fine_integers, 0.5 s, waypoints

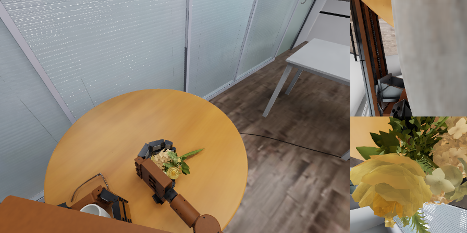R 449 110 88, 76 -59 -28, -56 -36 -75, 40, tips -130 -55 130, -180 -126 111, -99 -114 131, -86 -144 112. L 129 241 150, -75 -66 5, 50 -62 -61, 43, tips -134 62 127, -138 110 128, -113 137 126, -89 161 115. Base. Head 11 46. Camera 83 12 738, 69 15 -71, 19 -98 -2
44937,11042,8779,-17159,16919,-17988,3958,-13010,-5509,13000,-17984,-12640,11112,-9920,-11358,13114,-8563,-14446,11247,12932,24058,15037,16548,13530,-22369,4326,-13350,6197,12659,-13791,11047,12843,-11350,13666,12616,-8903,16105,11496,0,0,0,2003,8004

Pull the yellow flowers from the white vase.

44847,11065,8695,-17206,16914,-17938,6899,-13079,-4749,13628,-19466,-13601,10333,-12658,-13886,14181,-12496,-18040,11600,12532,24717,15139,16539,13485,-22361,8197,-13259,5200,13475,-17523,14403,12567,-14982,17193,12446,-12289,19632,11327,0,0,-1,2006,7987
